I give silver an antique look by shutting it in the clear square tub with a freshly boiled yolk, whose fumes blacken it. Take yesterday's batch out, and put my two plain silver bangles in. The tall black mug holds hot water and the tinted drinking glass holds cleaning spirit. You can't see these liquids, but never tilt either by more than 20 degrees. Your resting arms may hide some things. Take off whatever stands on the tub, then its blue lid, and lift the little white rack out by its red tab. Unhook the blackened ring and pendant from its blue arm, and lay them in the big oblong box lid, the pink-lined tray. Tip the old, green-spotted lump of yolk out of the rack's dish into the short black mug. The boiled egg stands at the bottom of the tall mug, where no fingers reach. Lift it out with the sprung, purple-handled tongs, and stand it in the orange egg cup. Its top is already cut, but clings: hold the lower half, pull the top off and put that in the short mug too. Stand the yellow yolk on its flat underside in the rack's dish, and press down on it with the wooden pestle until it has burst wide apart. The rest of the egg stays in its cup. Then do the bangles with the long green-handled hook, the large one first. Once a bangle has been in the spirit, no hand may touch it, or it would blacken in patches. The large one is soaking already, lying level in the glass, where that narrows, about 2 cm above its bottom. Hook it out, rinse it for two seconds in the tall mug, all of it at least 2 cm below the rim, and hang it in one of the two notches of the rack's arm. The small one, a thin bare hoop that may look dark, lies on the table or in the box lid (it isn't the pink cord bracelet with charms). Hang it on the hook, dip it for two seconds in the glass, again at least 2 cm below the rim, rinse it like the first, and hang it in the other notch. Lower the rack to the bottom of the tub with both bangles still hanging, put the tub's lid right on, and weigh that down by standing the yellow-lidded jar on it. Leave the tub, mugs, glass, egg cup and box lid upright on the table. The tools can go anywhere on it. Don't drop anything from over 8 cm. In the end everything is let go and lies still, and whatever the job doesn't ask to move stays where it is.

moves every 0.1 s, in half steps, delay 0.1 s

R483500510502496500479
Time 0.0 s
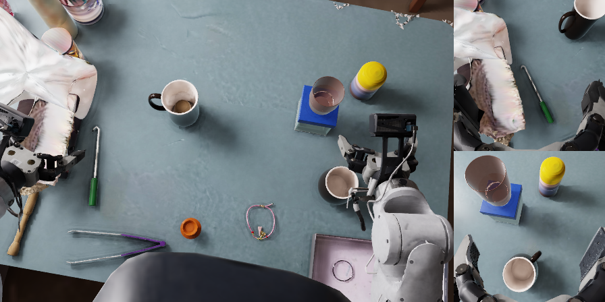C576 R567710309499556583600497503121e564704185 L419703307532562572591499459121e406692184

R464502520504494500479
R450504527504492500486
R452504525504492500500
R460502522502494500500
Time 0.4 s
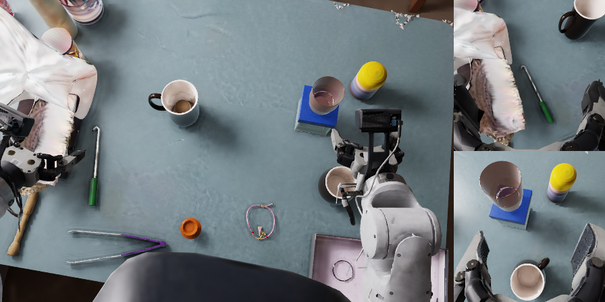C576 R560710313496554584600496508101e563704187 L419703307532562572591499459121e406692184

R466502518502494502500
R475500515
R481502510502496500500
R483502510
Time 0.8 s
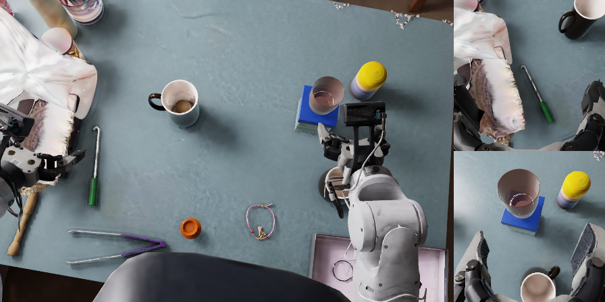C576 R555710316493552585599496511101e561705189 L419703307532562572591499459121e406692184

R483502510
R485500510500498500500
R487500507502496500500
R487502507
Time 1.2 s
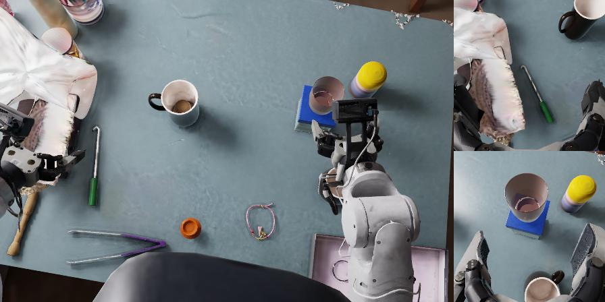C576 R552710318492552585599495512101e561705191 L419703307532562572591499459121e406692184

R488502505
R492500503
hold
hold
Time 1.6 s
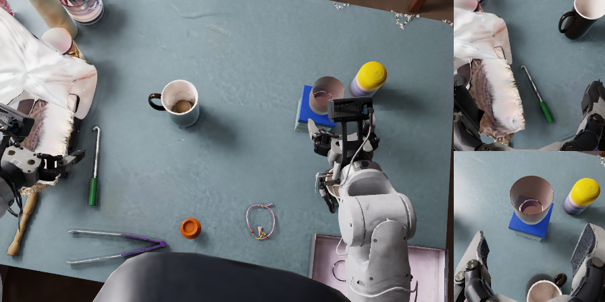C576 R550710318491551585599495513101e560705192 L419703307532562572591499459121e406692184

hold
R496518522
R496534543
R495540547
R496532541
R495526533
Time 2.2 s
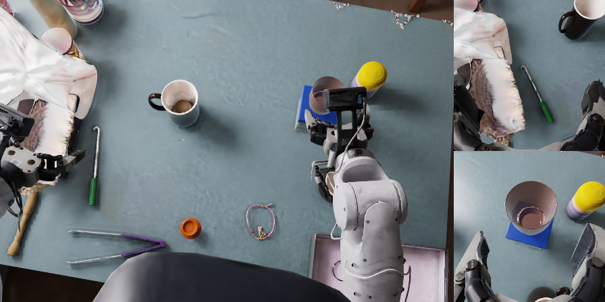C576 R550717327491552585599496513101e559705196 L419703307532562572591499459121e406692184

R496518522
R496516519
R498514518
R498512516
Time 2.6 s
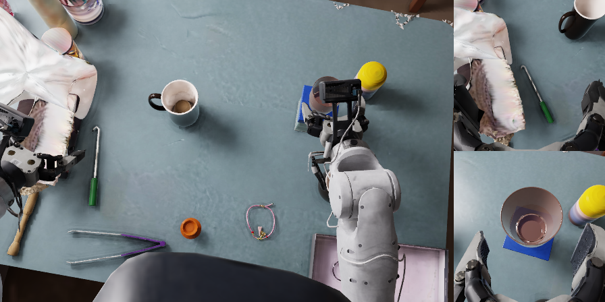C576 R549720331491552585599496513101e559705200 L419703307532562572591499459121e406692184

R497508512
R497508510
R497508510
R497510512
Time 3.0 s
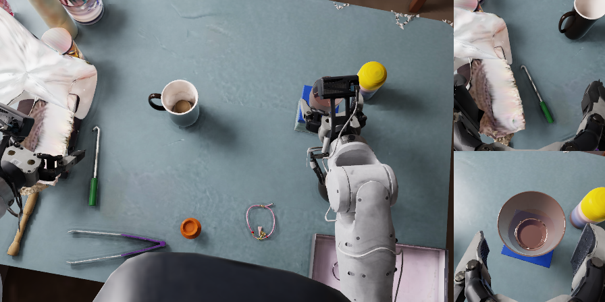C576 R549722333492552585599496513101e559705201 L419703307532562572591499459121e406692184

R499508510
R498504504
hold
hold
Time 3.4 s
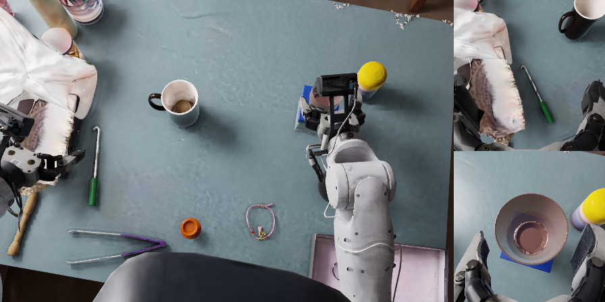C576 R549723334491552585599496513101e558705202 L419703307532562572591499459121e406692184

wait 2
R500500500500500500460
R500500500500500500460
R500500500500500500460
R500500500500500500460
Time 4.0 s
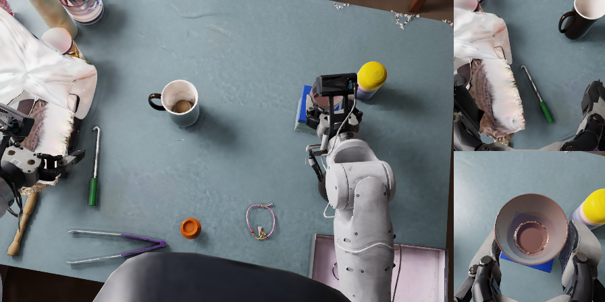C576 R549723334491552585599495513070e558705202 L419703307532562572591499459121e406692184

R500500500500500500460
R500500500500500500460
R500500500500500500460
hold
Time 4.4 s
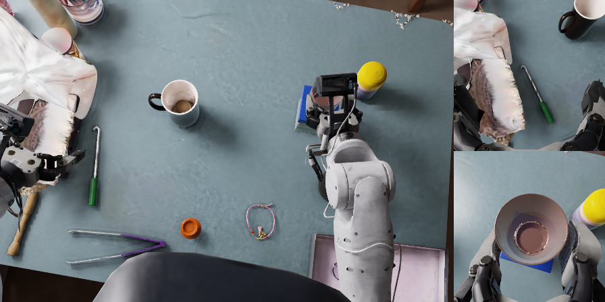C576 R549723334491552585599495513070e558705203 L419703307532562572591499459121e406692184

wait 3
R500498500
R500494500
R496486498
R492478499500498500490
R479470494502496502490
R469468489502494502490
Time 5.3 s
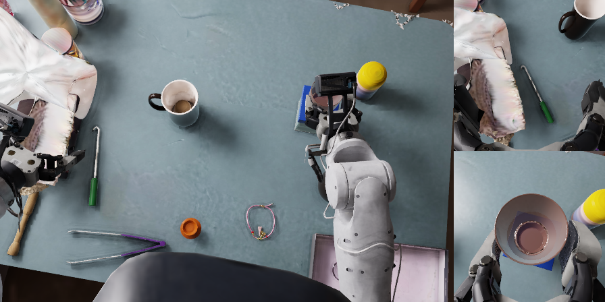C576 R547720333491552585599496514070e558705202 L419703307532562572591499459121e406692184

R448474479502490500490
R437480474502488500490
R429490471500488500490
R429494471500488500490
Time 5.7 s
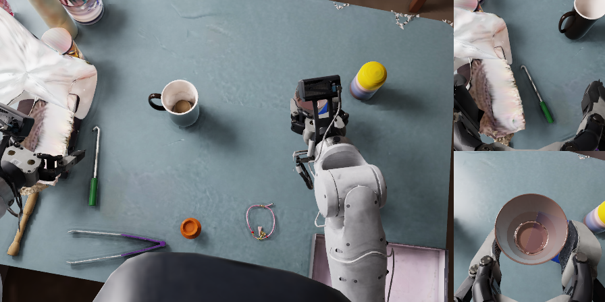C576 R536717329485552584598495521070e556705201 L419703307532562572591499459121e406692184

R447496477500492502490
R449498477500492502490
R441498474500490500490
R447498477500492500490
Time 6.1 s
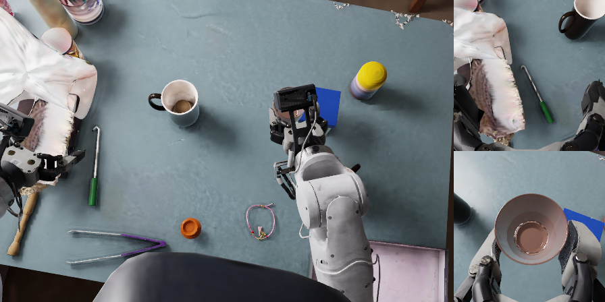C576 R524716324479552583596495528070e554706198 L419703307532562572591499459121e406692184

R447498477500492500490
R441498474500490500490
R447498477500490502490
R447498477500492502490
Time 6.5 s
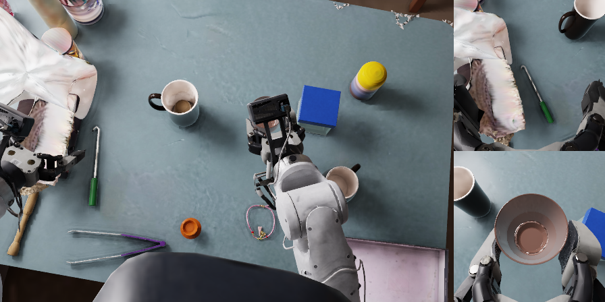C576 R514717320473552581594496534070e552706196 L419703307532562572591499459121e406692184

R439498474500490500490
R445498477500490502490
R449500477502492502490
R441502474502490500490
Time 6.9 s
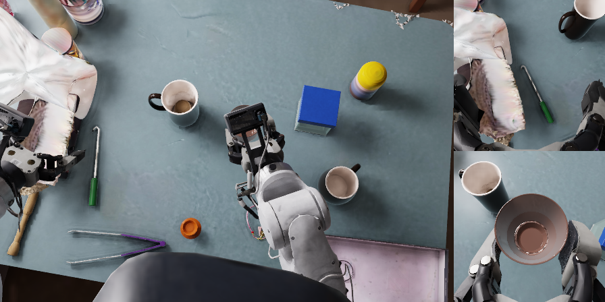C576 R504717315469552580592495539070e550706194 L419703307532562572591499459121e406692184

R445502475500490500490
R450510479500490500490
R443520476500488500490
R454520479498490502490
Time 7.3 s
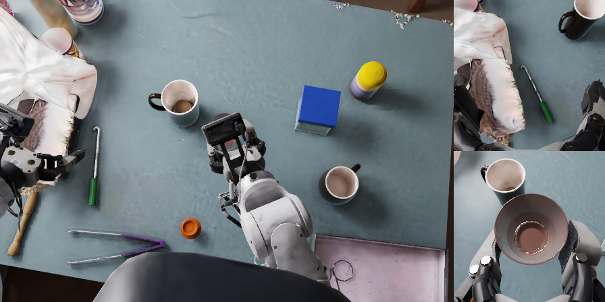C576 R492719311463551577589495546070e548706193 L419703307532562572591499459121e406692184

R460528482498490500490
R456540482500488500490
R464536484500490500490
R472544485500492500490
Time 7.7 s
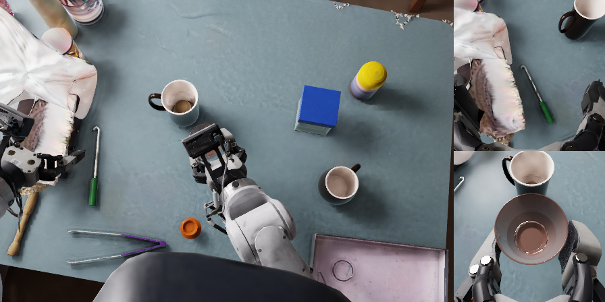C576 R484725307457552574585496552070e547706191 L419703307532562572591499459121e406692184

R473554487500490500490
R478550484498492498490
R485546489498494500490
R485546493500494500490
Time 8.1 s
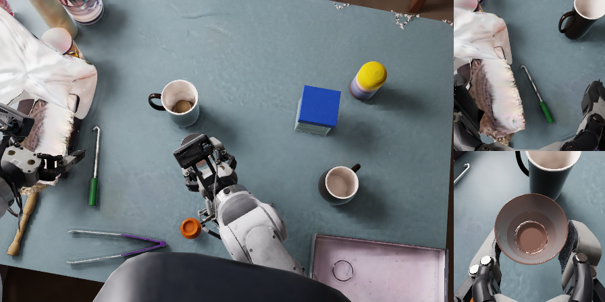C576 R480733305454551572583496556070e548706190 L419703307532562572591499459121e406692184

R489548491498494498490
R491538495500494498490
R494530499
R498526498
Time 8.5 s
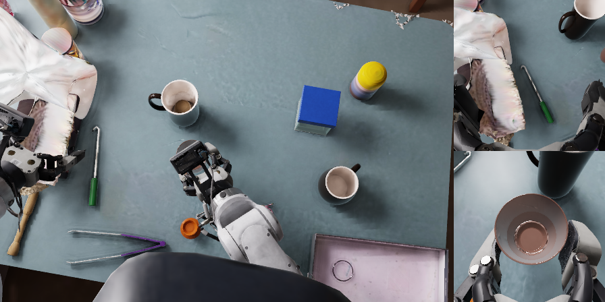C576 R477742304451552570580495559070e548706191 L419703307532562572591499459121e406692184

R498520498
R498514498500498500490
R500512498
R500512500
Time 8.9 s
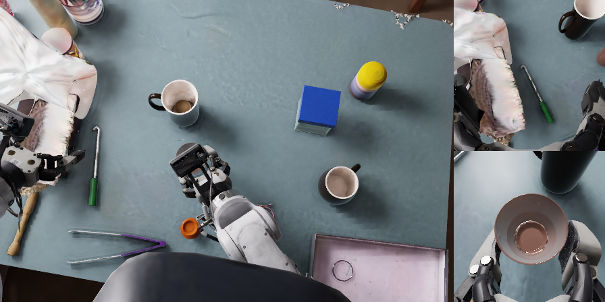C576 R477745304450552570580495560070e548706191 L419703307532562572591499459121e406692184

R500514502
R500512500
R500506500
R500504500
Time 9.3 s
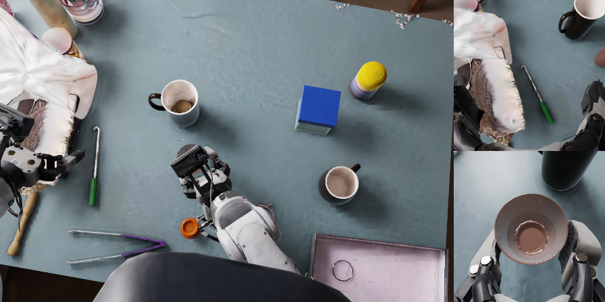C576 R477747304450552570580496560070e548706191 L419703307532562572591499459121e406692184

hold
hold
hold
hold
R500502500500500500531
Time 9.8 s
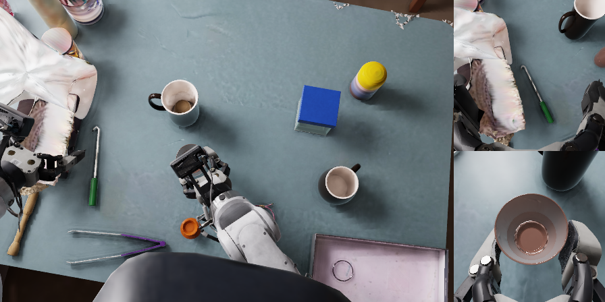C576 R477747304450551570580496560070e548706191 L419703307532562572591499459121e406692184

R500500500500500500531
R500500500500500500527
R500500500500500500509
hold
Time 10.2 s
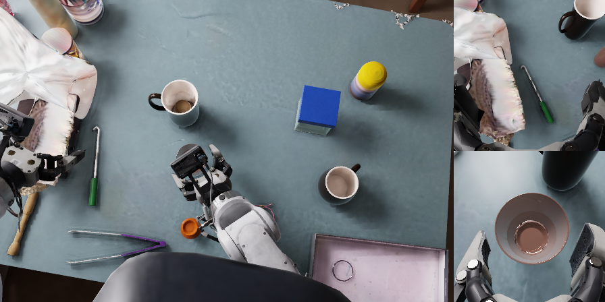C576 R477747304450552570580496560099e548706191 L419703307532562572591499459121e406692184

hold
hold
R512480483500500500516
R525460465500500500516
R548444461496504500511
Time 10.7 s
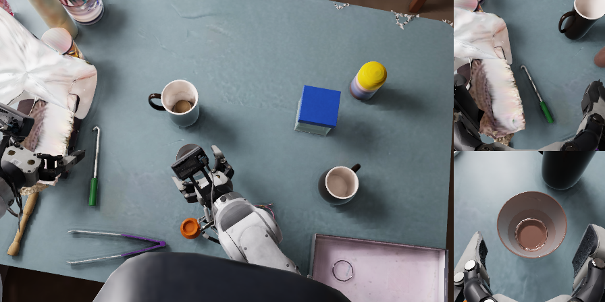C576 R479744301450552570580495560113e550706188 L419703307532562572591499459121e406692184

R567438465492510499500
R574454496490518497500
R569476523486522497500
R560488532486520499500
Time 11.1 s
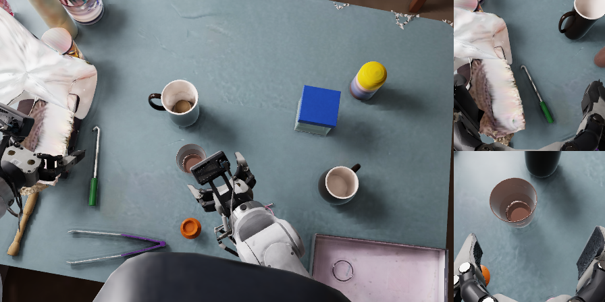C576 R492737298459559569585498552115e553705184 L419703307532562572591499459121e406692184

R560482536488522499500
R566484537486524497500
R560482536488520497500
R560482536488520497500
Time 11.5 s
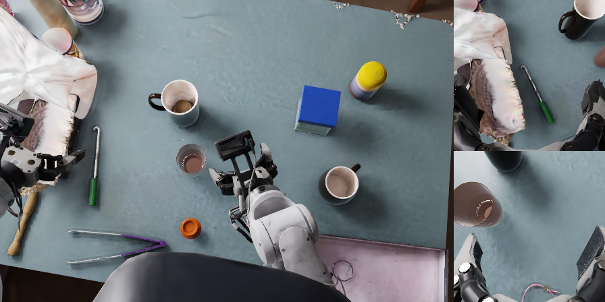C576 R504735304470567568592501540115e551706189 L419703307532562572591499459121e406692184

R564486536486522497500
R560486536488522497500
R560486536488522497500
R562488536486522497500
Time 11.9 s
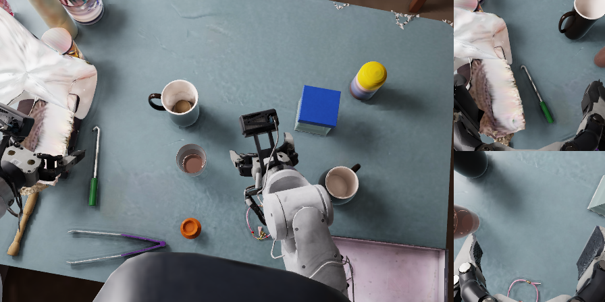C576 R516733310481574564597503525115e549706198 L419703307532562572591499459121e406692184

R560488534488520497500
R562486536488520497500
R566488536486522497500
R562486536486522497500
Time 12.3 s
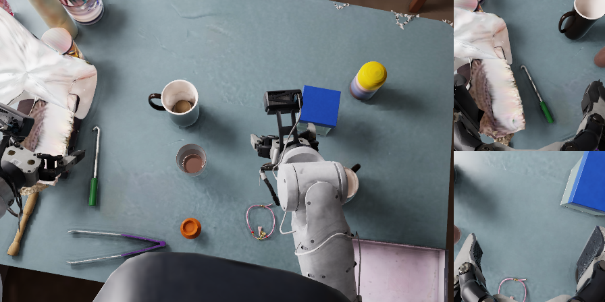C576 R529731316492581558599502511115e548704208 L419703307532562572591499459121e406692184

R556486533486520497500
R551486531488518497500
R547488527490518497500
R538492522492514499500
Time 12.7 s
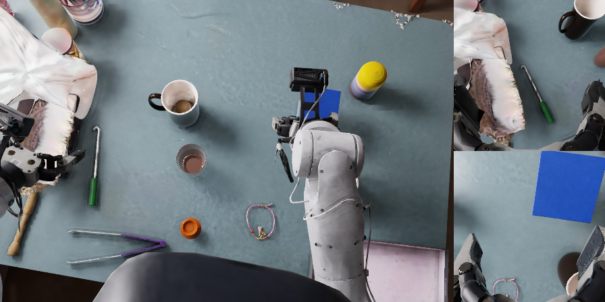C576 R540730322501586550600500498115e546701217 L419703307532562572591499459121e406692184

R521496512496508500500
R515498509494506501500
R511500507492508503500e409478519
R509500507494508505500
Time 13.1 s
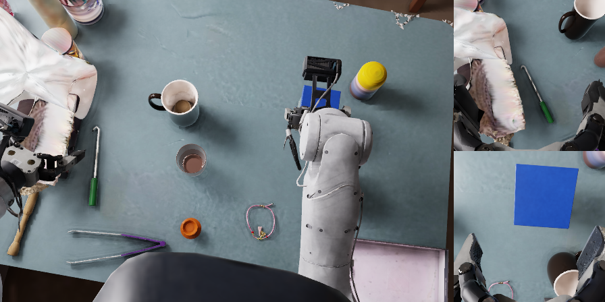C576 R544729324505588547600498493115e536698222 L419703307532562572591499459121e406692184

R513498507496506502500
R515498505496506500500
R511498505496506502500
R511498505496504502500
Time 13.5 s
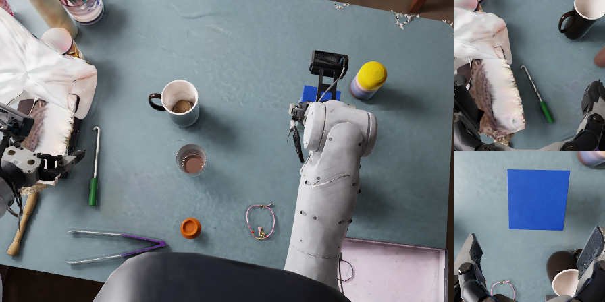C576 R547728325507589545599498489115e529695225 L419703307532562572591499459121e406692184

R513498505496504500500
R506500503
hold
hold
